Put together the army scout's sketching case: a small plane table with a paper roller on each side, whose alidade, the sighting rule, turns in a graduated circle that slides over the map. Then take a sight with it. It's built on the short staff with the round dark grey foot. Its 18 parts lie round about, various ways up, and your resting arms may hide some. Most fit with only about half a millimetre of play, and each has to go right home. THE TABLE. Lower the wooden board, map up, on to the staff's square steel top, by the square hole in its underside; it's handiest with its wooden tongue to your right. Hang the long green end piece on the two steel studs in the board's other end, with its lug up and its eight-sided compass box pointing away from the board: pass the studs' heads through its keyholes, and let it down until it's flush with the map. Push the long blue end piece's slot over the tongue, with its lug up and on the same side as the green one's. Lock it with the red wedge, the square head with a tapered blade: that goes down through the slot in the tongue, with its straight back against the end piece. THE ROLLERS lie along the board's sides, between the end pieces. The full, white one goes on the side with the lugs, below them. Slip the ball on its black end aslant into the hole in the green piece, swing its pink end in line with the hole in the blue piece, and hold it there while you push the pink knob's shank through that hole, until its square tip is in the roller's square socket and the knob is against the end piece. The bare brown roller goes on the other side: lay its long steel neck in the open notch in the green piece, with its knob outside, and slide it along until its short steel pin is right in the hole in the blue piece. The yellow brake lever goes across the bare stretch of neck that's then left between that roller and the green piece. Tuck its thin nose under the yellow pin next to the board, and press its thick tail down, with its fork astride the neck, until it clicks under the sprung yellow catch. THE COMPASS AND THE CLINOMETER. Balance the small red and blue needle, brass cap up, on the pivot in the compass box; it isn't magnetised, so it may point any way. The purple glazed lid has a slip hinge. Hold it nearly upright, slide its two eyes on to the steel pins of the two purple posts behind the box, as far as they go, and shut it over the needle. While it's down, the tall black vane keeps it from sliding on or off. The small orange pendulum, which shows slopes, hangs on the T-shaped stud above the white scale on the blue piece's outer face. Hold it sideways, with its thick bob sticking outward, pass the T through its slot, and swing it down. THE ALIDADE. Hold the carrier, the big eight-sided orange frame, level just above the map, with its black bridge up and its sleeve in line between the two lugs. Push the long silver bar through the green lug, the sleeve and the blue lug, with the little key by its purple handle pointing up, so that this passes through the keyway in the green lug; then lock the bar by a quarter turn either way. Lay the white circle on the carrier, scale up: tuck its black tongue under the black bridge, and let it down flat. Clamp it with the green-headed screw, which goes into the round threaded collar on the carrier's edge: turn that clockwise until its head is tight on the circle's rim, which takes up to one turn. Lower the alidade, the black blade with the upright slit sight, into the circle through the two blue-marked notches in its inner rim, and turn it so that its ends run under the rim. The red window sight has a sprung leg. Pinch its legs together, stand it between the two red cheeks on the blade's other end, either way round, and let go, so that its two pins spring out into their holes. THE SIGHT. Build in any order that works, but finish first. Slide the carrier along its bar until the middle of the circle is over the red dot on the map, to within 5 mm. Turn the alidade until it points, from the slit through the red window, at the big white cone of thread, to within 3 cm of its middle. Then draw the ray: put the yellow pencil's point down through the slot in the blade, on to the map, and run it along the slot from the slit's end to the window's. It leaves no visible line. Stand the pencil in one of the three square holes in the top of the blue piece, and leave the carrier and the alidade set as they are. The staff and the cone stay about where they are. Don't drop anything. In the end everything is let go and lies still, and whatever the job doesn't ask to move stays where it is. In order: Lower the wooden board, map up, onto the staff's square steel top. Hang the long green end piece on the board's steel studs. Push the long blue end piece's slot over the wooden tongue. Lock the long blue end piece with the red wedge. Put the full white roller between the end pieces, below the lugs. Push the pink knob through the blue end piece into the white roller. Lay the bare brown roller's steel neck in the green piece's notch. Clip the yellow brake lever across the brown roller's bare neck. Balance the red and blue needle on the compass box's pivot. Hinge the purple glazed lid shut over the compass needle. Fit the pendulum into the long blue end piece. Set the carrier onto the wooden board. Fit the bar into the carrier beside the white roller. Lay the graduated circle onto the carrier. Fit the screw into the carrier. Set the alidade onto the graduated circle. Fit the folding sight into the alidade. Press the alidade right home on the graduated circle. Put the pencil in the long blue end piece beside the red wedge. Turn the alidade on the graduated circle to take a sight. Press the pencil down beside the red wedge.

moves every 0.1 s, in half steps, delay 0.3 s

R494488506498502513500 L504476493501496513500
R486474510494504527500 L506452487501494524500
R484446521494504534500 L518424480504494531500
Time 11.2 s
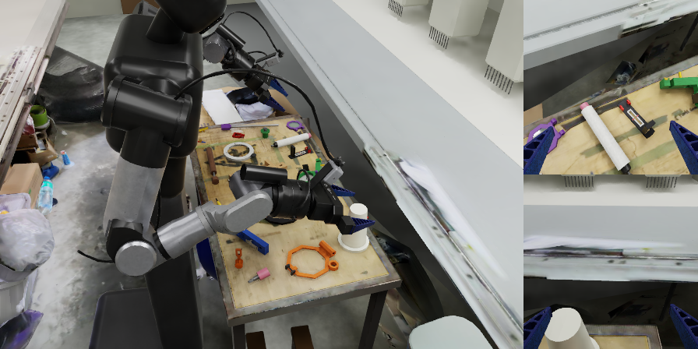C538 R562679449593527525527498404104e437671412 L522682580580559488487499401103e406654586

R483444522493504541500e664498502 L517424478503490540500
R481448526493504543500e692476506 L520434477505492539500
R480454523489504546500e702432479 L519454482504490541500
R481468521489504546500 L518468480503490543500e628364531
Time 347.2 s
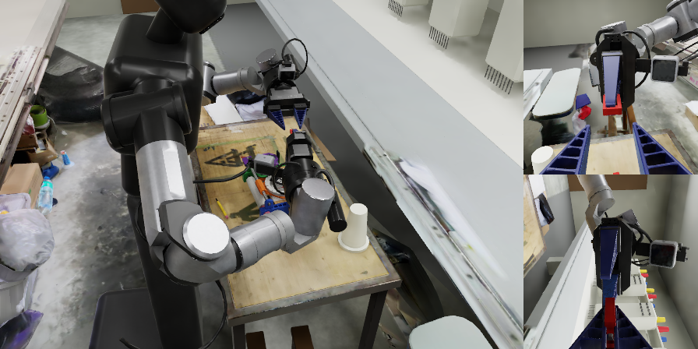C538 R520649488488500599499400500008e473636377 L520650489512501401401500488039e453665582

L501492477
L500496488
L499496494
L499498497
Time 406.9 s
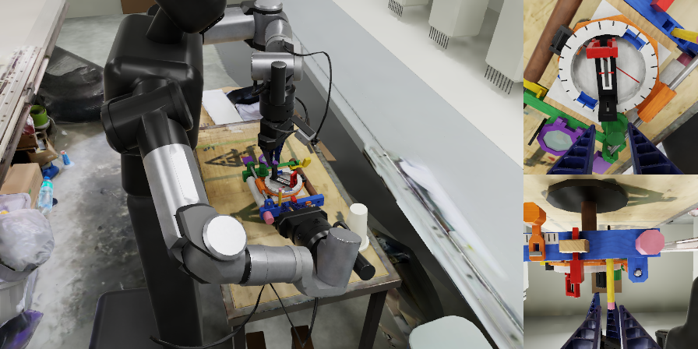C538 R515689465473535590405501470018e479643383 L509684498502600500443501418030e505610561

L502540504
L499542504
L497534501
L498526499
L498522499
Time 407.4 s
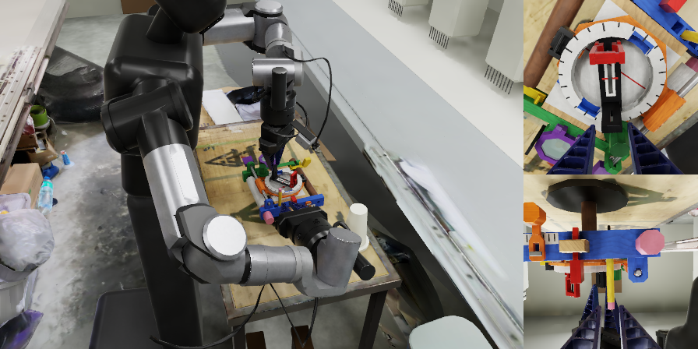C538 R515689465473535590405501470018e479643383 L509688499502600500444501417030e505611561

L498512499
L498506499
hold
hold
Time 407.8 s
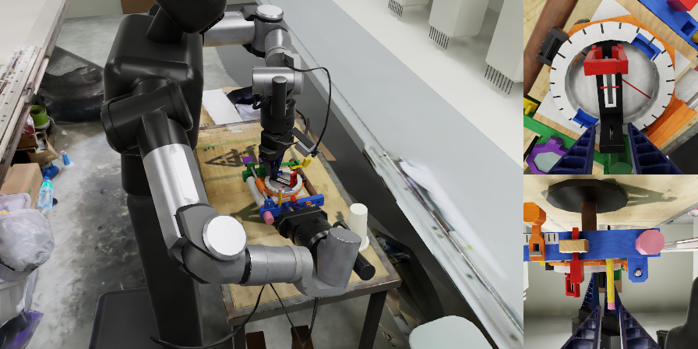C538 R515689465473535590405501470018e479643383 L509693499502600500444501417030e505614561

L500502500500500500469
L500502500500500500469
L500500500500500500483
L498500499500500500483
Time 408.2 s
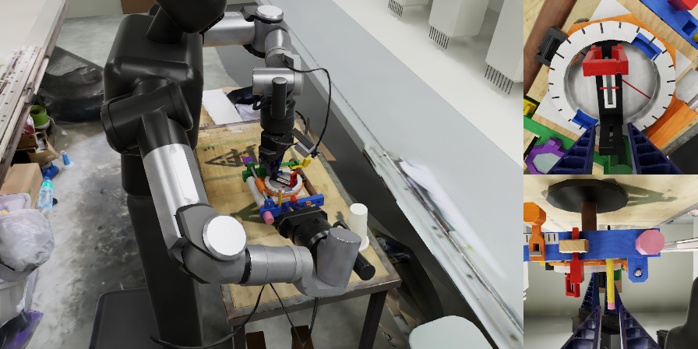C538 R515689465473535590405501470018e479643383 L509693499502600500444501417024e505614561

L500500500500500500482
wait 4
L499500497500498500490
L500500493500496500490
L501500491500494500490
L500500500500500500490
L500500500500500500490
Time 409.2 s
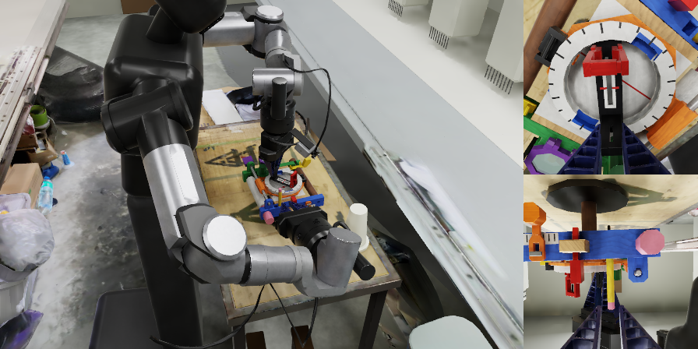C538 R515689465473535590405501470018e479643383 L509694499502600500445501417018e505615561

hold
hold
L499500497
L501500496
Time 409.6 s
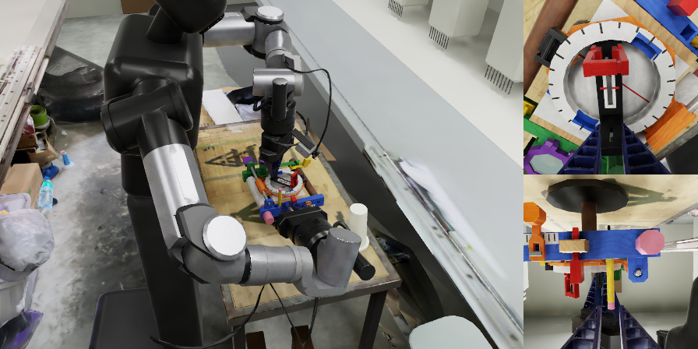C538 R515689465473535590405501470018e479643383 L509694498502600500446501416018e505615560

L502500494
L503500492
L501500496
hold
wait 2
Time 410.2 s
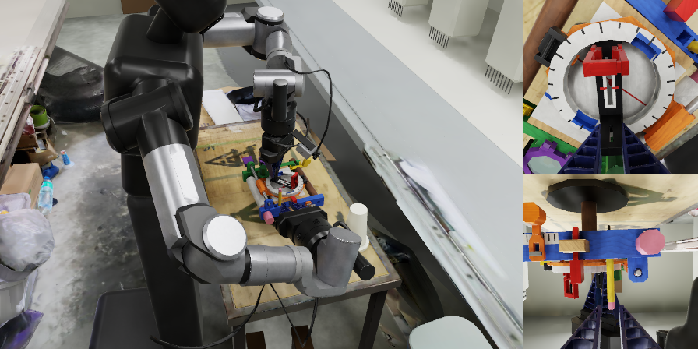C538 R515689465473535590405501470018e479643384 L510694497502600500446501416018e505615559

R493504522 L500500500500500500514
R488508545 L500500500500500500514
R482510550 L500500500500500500511
R484510540
R488510530 L500486500
R488508526 L500472500
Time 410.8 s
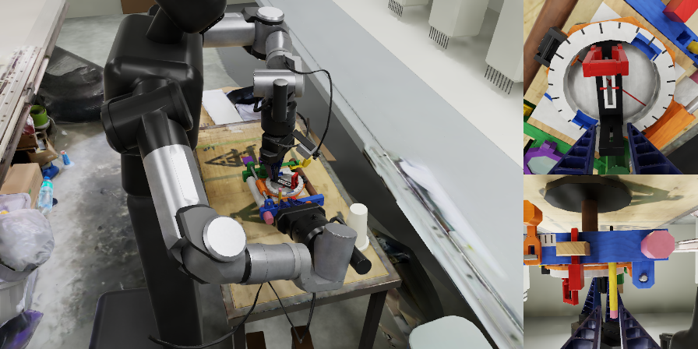C538 R514690471473535590404502471018e479644384 L510694497502600500446501416030e505614559

R493504514 L504450505
R496502507 L504436512
L513440542
L520450568
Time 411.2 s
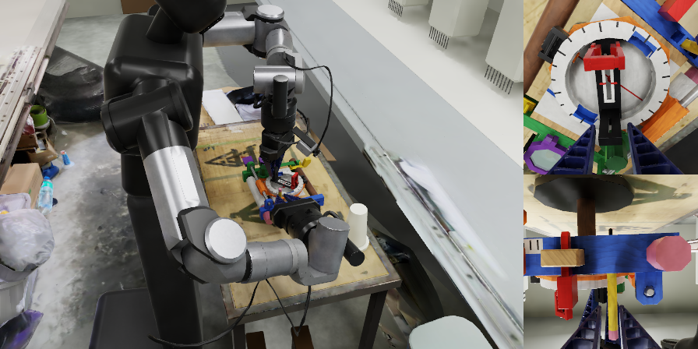C538 R512692475473535590404502471018e479646385 L509690497501600500446501416030e505613560

L517462566e478462562
L510470550e478464548
L506484528
L502496508
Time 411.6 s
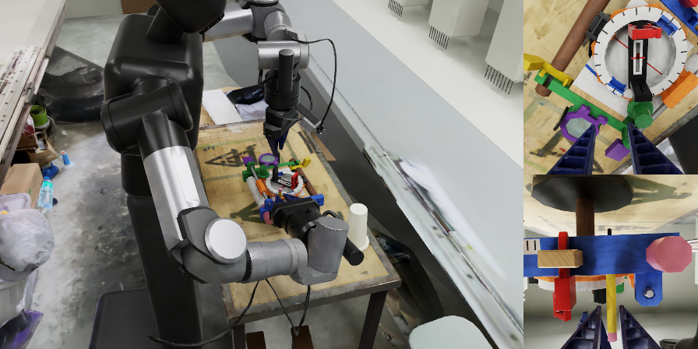C538 R512692476473535590404501471018e479646386 L512678508501600500446501416030e503605568

hold
hold
hold
R500500500500500500482
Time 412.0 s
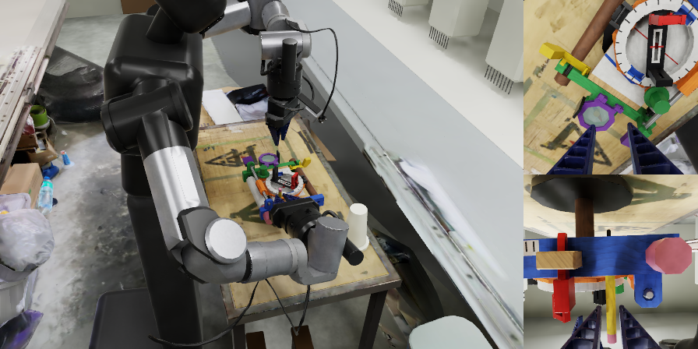C538 R512692476473535590404501470018e479646386 L513676512502600500446501416030e501602572

R500500500500500500482
R500500500500500500494
R500500500500500500494
R500500500500500500494
hold
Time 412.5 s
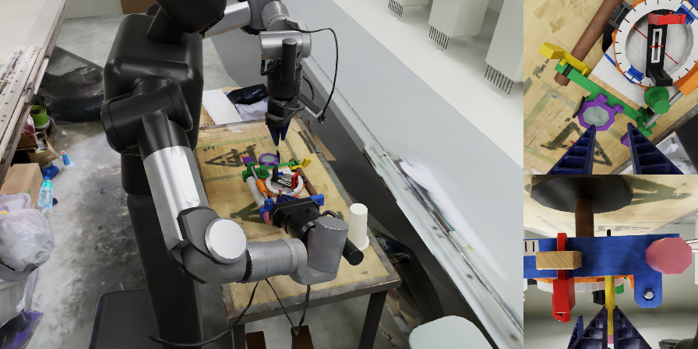C538 R512692476473535590404501470007e479645385 L513676512502600500446501416030e501602572

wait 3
R500480500
R500462500
R501452498
R500454500
R500448500
R501440503
R502456530
